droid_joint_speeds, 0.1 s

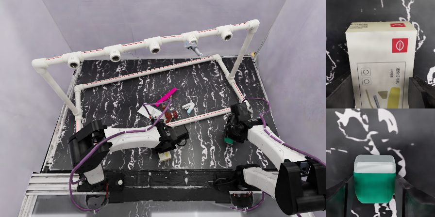R joints 7 66 30 -33 11 28, 207 -299 24, 38 -16 -91, -38 -92 0, 42. L joints -67 101 63 -49 -24 -82, 155 33 25, 40 10 -91, 28 -96 2, 53. Camera -121 22 852, 51 1 -86, 0 -100 -1

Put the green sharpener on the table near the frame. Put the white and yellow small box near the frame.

[0.00, 0.00, 0.00, 0.00, 0.01, 0.00, 0.55, 0.00, 0.00, 0.00, 0.00, 0.00, 0.00, 0.44]
